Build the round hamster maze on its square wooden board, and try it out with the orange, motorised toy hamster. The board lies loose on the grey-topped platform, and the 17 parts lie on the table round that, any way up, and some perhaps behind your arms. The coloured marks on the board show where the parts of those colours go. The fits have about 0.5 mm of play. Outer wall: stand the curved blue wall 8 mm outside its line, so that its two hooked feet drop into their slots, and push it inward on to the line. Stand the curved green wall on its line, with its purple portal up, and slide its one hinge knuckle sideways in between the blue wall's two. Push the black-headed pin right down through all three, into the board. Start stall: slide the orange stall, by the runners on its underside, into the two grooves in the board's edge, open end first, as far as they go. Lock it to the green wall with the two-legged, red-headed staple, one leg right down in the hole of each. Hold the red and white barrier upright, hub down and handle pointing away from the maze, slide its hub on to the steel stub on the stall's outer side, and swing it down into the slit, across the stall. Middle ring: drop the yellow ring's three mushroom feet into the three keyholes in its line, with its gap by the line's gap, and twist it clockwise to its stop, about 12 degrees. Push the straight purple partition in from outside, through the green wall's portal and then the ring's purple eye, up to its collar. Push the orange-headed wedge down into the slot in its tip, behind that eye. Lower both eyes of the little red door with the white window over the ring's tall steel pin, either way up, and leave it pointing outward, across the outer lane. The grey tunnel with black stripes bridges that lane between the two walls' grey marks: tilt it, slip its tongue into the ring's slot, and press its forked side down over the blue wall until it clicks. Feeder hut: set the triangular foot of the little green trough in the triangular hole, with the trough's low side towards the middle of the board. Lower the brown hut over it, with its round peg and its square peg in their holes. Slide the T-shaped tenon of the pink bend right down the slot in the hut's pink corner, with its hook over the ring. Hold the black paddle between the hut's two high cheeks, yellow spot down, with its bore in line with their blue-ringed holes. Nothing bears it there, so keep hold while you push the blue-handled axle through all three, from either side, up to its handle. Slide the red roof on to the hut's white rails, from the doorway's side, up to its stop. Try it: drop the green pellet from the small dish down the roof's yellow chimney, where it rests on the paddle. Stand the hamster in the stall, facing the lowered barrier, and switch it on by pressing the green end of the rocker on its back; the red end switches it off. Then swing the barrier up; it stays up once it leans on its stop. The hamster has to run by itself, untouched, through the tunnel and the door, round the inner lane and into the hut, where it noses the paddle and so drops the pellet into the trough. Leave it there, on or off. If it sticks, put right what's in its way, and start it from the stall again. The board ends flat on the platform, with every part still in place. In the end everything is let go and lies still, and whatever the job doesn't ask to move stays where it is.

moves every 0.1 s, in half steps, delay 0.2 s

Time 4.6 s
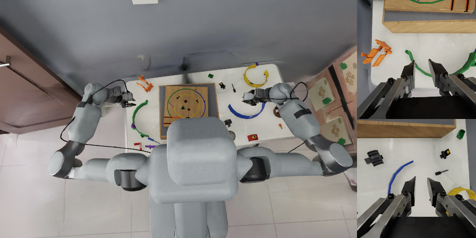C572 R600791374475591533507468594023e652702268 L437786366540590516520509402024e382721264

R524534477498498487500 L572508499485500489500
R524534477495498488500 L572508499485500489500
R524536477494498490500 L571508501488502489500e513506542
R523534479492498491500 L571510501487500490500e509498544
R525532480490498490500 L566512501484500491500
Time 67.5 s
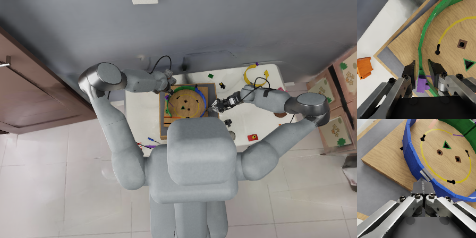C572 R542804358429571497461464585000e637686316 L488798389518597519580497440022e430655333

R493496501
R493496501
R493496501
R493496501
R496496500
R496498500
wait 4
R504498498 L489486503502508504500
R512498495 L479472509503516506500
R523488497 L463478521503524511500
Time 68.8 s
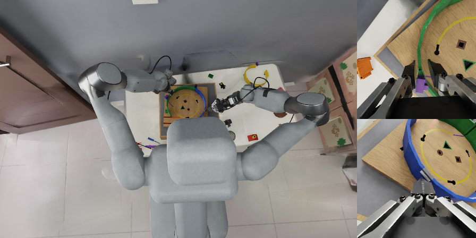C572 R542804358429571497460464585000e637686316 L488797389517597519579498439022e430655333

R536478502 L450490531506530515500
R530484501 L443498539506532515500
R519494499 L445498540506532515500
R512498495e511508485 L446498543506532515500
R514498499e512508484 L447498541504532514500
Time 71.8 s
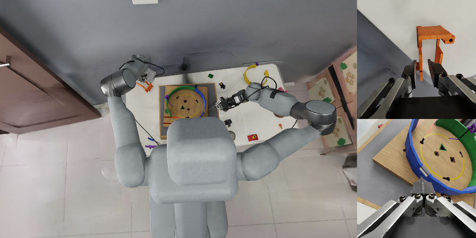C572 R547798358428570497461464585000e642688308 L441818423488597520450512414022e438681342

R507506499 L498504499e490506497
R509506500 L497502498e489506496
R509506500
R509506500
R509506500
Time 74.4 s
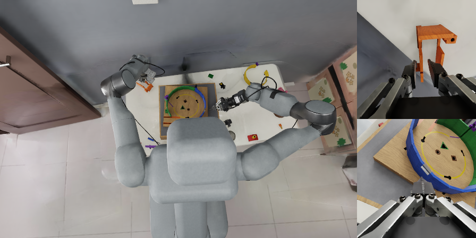C572 R548799358429570497461464585000e642688308 L441819423488597520449511415022e438683342

L504514505
L503512506e492522498
L502514505e489524496
L502514505
L500514504
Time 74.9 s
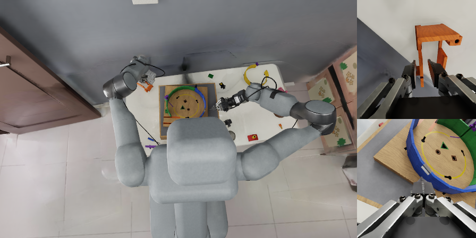C572 R548799358429570497461464585000e642688308 L440824424487597520448510415022e438688342

L500514504
L504508505
L504502505501502498478
L505500503501502498478
L503500502500500500487
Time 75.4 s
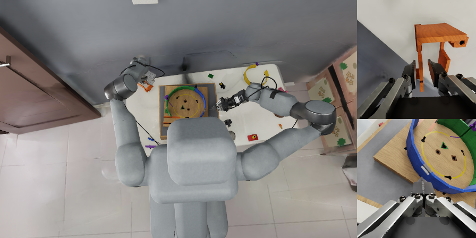C572 R548799358429570497461464585000e642688308 L440827424488597520449511415018e438692341

L502500501500500500494
L502500501500500500494
L503500502500500500494
hold
hold
hold
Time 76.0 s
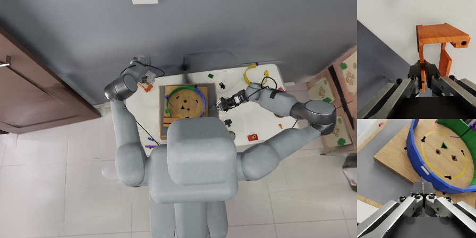C572 R548799358429570497461464585000e642688308 L440827424488597520449511415007e438692341

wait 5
L500474500501506498494
L500450500503510499494
L494420503504522500494
L495404502505534503494
L495398502505536503494
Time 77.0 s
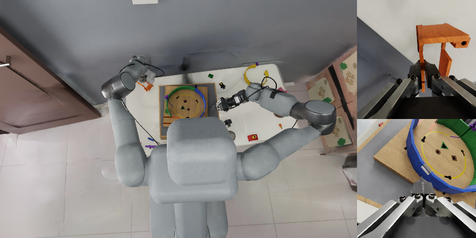C572 R548799358429570497461464585000e642688308 L441820424490597521444512418007e436686341

L498400499503536502494
L497402498505538503494
L496402500505538503494e472426468
L495400497504536505494e473428466
L500396500507536504494
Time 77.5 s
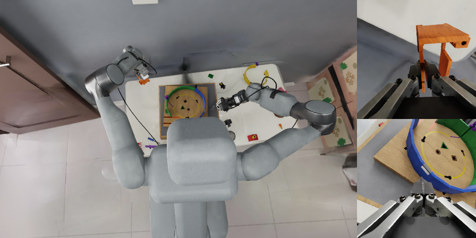C572 R548799358429570497461464585000e642688308 L441796424496596528419513443007e430664336

L508396491505536503494
L505400480504536505494
L509410468506536506494
L515416458504536505494
L525428436502536505494e491428442
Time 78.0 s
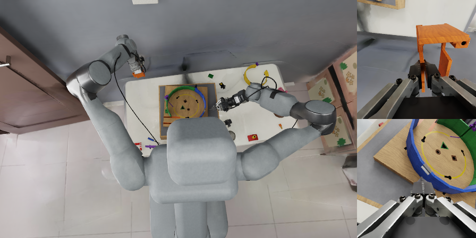C572 R548799358429570497461464585000e642688308 L442771422503595532404511474007e424647326

L531434428503536506494e496426438
L529454424503534506494
L527470428502528505494
L524480438501522503494e504460461
L527482440502526504494e510458462
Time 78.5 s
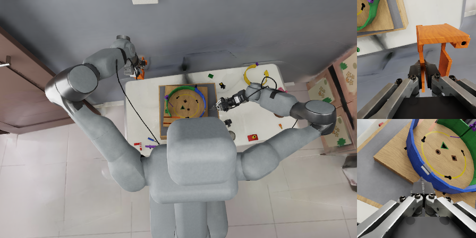C572 R548799358429570497461464585000e642688308 L448756406508594534400506506007e421631312

L521486434502528508494
L522490441500524504494
L524494442501522503494
L525496436501524503494e519466467
L529496432501524503494e528462467
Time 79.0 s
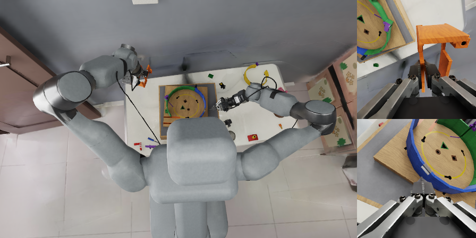C572 R548799358429570497461464585000e642688308 L455752391511594533404502529007e421623303

L521498434501526507494
L526502430499528506494
L526502437500524504494
L527504440501524503494e515478474
L530506434501528503494e519476474
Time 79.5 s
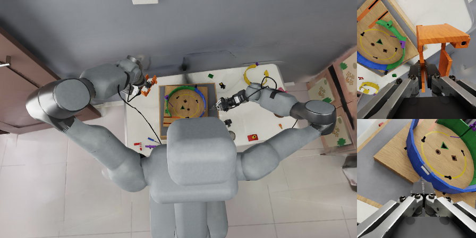C572 R548799358429570497461464585000e642688308 L461752375515594530413498550007e424617296

L520506440500524504494
L520510440498522503494
L524514438500526504494
L526516437498524503494
L528522438499526502494
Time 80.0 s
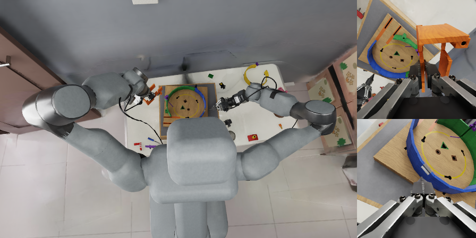C572 R548799358429570497461464585000e642688308 L467754361518595527427495568007e426613291

L527528440499528502494
L526530441496524502494
L524540449498526503494e515506527
L521552455498532503494
L513546461496524502494
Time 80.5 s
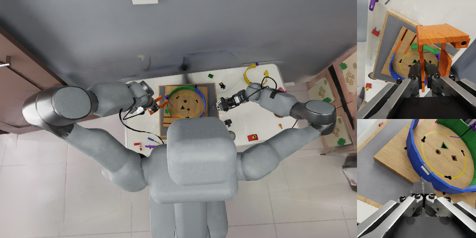C572 R548799358429570497461464585000e642688308 L473761347521595522445493583007e426614292

L507552476497522501494
L505564487497526501494
L501564487496522502494
L498564495497524501494
L498570496497526501494
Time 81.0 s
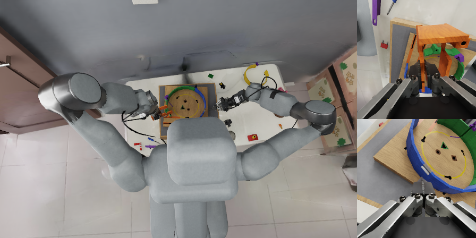C572 R548799358429570497461464585000e642688308 L476775340524596515467494594007e429620304

L495566497496522502494
L497560498495522502494
L497552501496522500494e493548540
L496546500497518501494e487544532
L500534500498514499494
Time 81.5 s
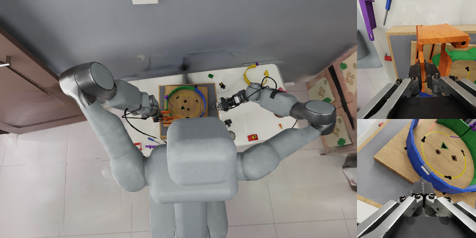C572 R548799358429570497461464585000e642688308 L476790340525596507489496599007e432631319

L502526501498510499494
L500522500
L501520498500504500494e485524510
L502518497e482524508
L505516496498504499494
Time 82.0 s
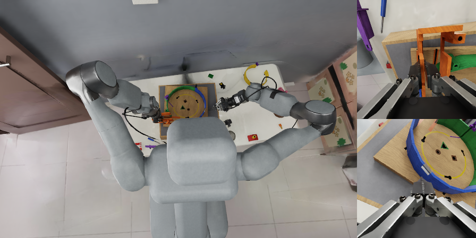C572 R548799358429570497461464585000e642688308 L475798340526597503498497600007e431638324

L504516498
L504516498498504499494
L504510498
L504506498e487512502
L504506498e486512501
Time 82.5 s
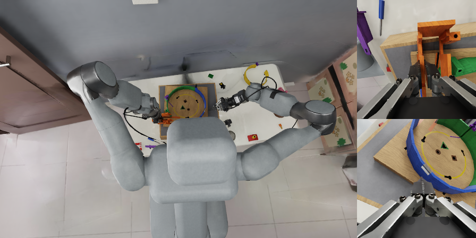C572 R548799358429570497461464585000e642688308 L475801340525597502500498600007e429642326

L505506498
L505506498
L504504498
L504504498
L505504498
L505504498
R506480501502502505500 L505486498502502497494
R512462502501504510500 L505468498505504496494
R501434503503508520522 L513442505512506495494
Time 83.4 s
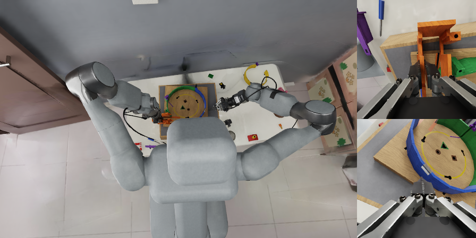C572 R548798358429570497461464585000e643688307 L475801340526597502501498600007e428642325

R482414504505512528522 L518430513518510492494
R472406505504514530516 L530422519522512489494
R468400505503514531505 L534422521524510490494
R460414505504512530500 L544440525521510491494e507462467
R457432503502510524500 L550458526518508492494e517476487
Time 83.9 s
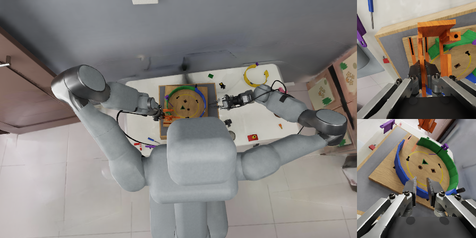C572 R545779359416554506478456587021e648686297 L480786344532594513508484598007e425632316

R457446499501508519500 L544470525515506494494
R446466502500510521500 L550480526516508493494
R434482504499512522500 L556486531518508492494
R437492497498508520500e492526518 L552494522515508494494
R443496495499508518500e493530517 L546494517512506495494
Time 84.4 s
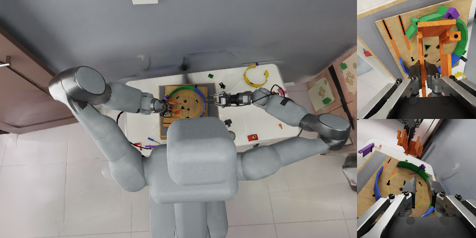C572 R533765362408535516497451587022e649687294 L492777352540588526512467594007e427628314

R449498501498510515500 L541492516512506495494
R452500496498506512500 L536492513510506494494
R462498499499504511500 L528492511509504496494
R473500499500504509500 L518494508506502497494
R479500500499504506500 L516496500e488512505
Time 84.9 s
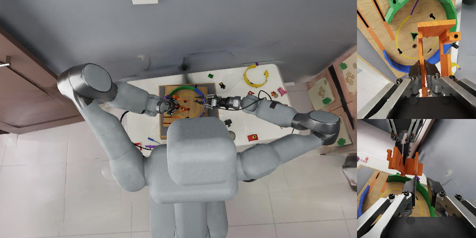C572 R520764363405522523511453588022e646693299 L503776357545583533514456589007e430631318

R482500499499502506500 L516496495e486512504
R482498499e497518501 L516494495501502498494
R486500501501502503500e499520497 L515496494
R487498502500504504500 L512496495503502499494
R487498502 L514496496
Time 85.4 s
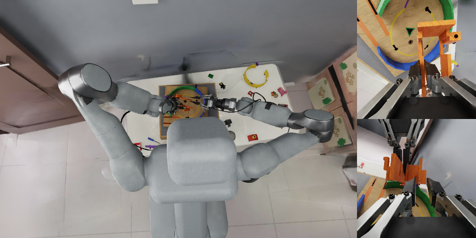C572 R515764363405518525515454587022e645696302 L507774357546581535515454588007e429633319

R484500500500500504500 L512498495
R490498501 L508498498e487510502
L504498498e484510500
L502498497
hold
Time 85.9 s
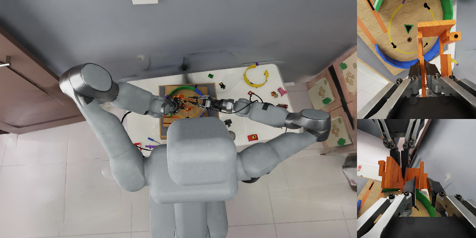C572 R512764363405515526517455588022e644698303 L509774357546581536515453587007e429634320

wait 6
R495502502
R487504502498502499500
R483506502
R480504498
R479504500
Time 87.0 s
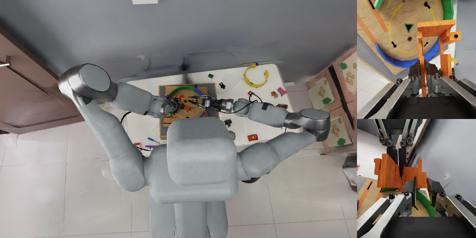C572 R511765364405515528518455587022e643699304 L509774357547581536515453587007e428634319

R481504501e495518504
R485502503e496518500
R492502502
R490502501
R487504502
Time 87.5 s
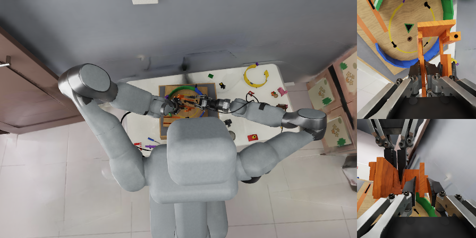C572 R508765365405515528519455587022e642701305 L509774357547581536515453587007e428634319

R486502501
R489502503
R493502501499500502478
R497502501499500502478e499510497
R498502499500500500488
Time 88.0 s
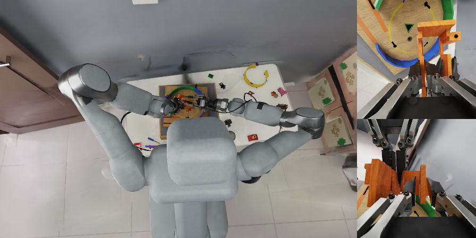C572 R505765365405515527518455587017e641703307 L509774357547581536515453587007e428634319

R499500502500500500495
R499500502500500500495
R500500500500500500495
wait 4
L502500501501500498514
L502500501501500498509
L500500500500500500507
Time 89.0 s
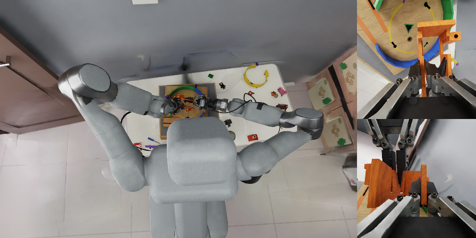C572 R505766365405515528519455588006e641704307 L509774357547581536515453587007e428634319

hold
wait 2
L490488497
L483476490
L479470488
L481470489
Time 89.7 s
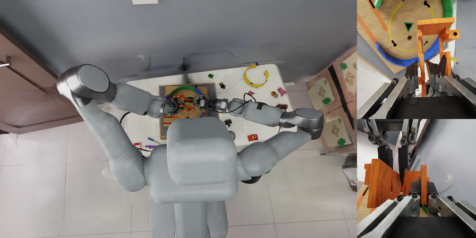C572 R505766365405515528519455588006e641704307 L509772356547581535515453587015e427633318

L487482495
L494494499
hold
hold
hold
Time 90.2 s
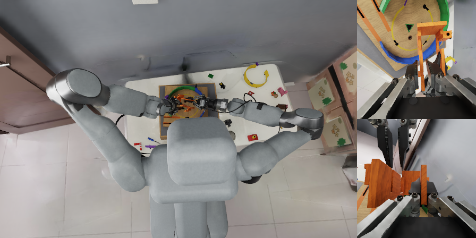C572 R505766365405515528519455588006e641704307 L506768354547581536515453587015e423629311

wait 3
R500484500 L488490498500502496500
R500470500501498503495 L473478494499504490500
R505478503503492515495 L455466491497506485508
R511500504504488521495 L449460492496506482508
R515524511502494513495 L460472498498502487506
R511524509503496511495e492572473 L467476502499502490500
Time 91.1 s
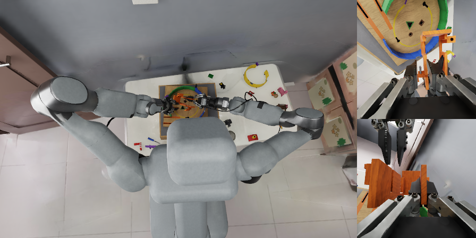C572 R505761364403507523518455588006e640705306 L501762352556576531516453587019e414628303

R507518504502494513495e493616434 L471476498499504490500
R511516509500498512495 L470478504499502493500
R510510515500502512495 L476484502499502493500
R507506511501500510495e473584446 L479486504498502495500
R505504507502500505495 L485492503e496496486
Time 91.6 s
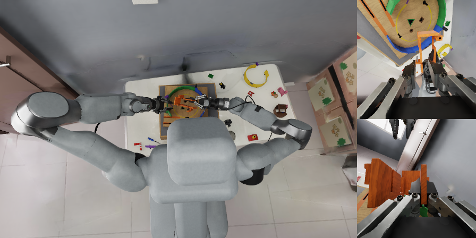C572 R507766364401497517516456588006e637725298 L494756350564571528515453587022e404629291

R497494505502500505495 L482486504501502494500
R483482497502496508495e478538485 L476482498499504490500
R484486496501498507495e484528488 L479490504
R496496502 L491496508
hold
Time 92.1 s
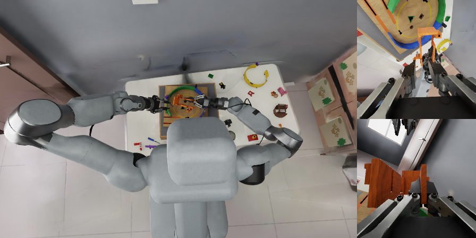C572 R506765364401491514517455588006e632737292 L489753349569568525514453587022e401630286

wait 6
L517516507
L533532512
L542544510
L541542509
L536536509
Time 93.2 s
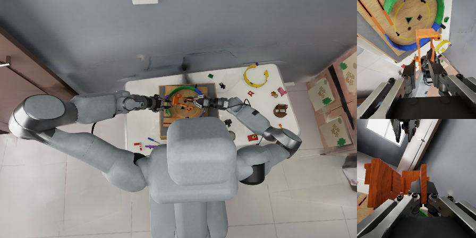C572 R506764365402490515518456588006e631738291 L493757352569568526514453587022e402632291

L530528508
L520520505
L516516504
L515514506
L514514503
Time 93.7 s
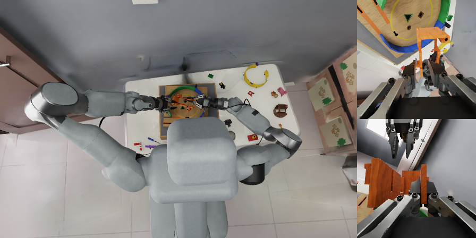C572 R506764365402490515518456588006e631738291 L500764354569568525514453587022e406636303

L512512502
L512512502
L511510504
L511510504
L507508504
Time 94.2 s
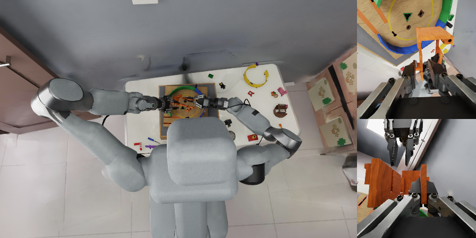C572 R506764365402490515518456588006e631738291 L503767355569568525514453587022e408638307

L503504502
hold
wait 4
L504504500
L509508500
L512512502
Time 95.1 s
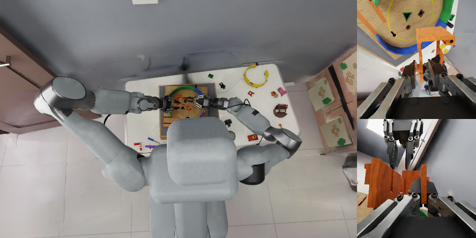C572 R506764365402490515518456588006e631738291 L504768355569568525514453587022e409640309

L512512502
L512512502
L512512502
L510510503
L510510503
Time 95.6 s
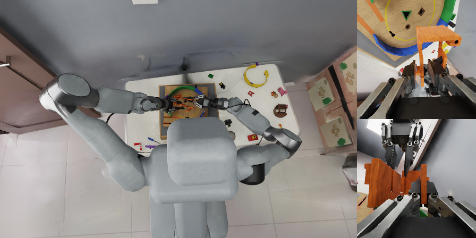C572 R506764365402490515518456588006e631738291 L507771356569568525514453587022e411642313

L510510503
L511510501
L506508501
L502504501500500500477
L500500500500500500477
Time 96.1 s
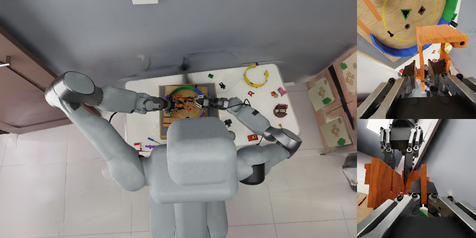C572 R506764365402490515518456588006e631738291 L509773357569568525514453587022e413644316

L500500500500500500487
L500500500499500502494
L500500500499500502494
L500500500500500500494
hold
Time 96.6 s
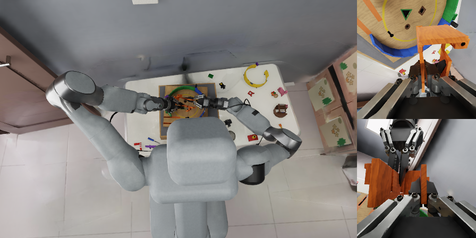C572 R506764365402490515518456588006e631738291 L509773357569568525514454587007e413644317

hold
hold
hold
R500500500500500500514
R500500500500500500509
R500500500500500500507
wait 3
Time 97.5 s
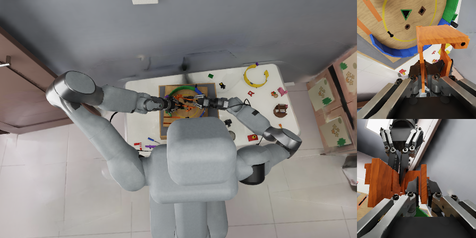C572 R506764365402490515518456588014e631738291 L509773357569568525514454587007e413644317

R513500498
R521502496
R524504495
R513502498
R510502499
R511502497e491520479
R513504498e490522476
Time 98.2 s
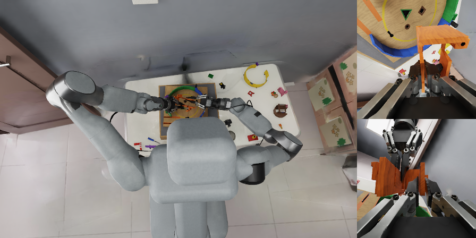C572 R510764364402490515518456588014e632740287 L509773357569568525514454587007e413644317

R513502501
R513502501
R511504497
R506504497e491516483
R503504499e488518484
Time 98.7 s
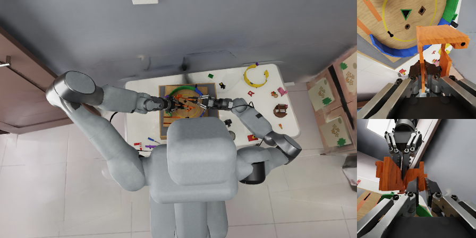C572 R512765364402490515518456588014e631742284 L509773357569568525514454587007e413644317

hold
hold
hold
hold
hold
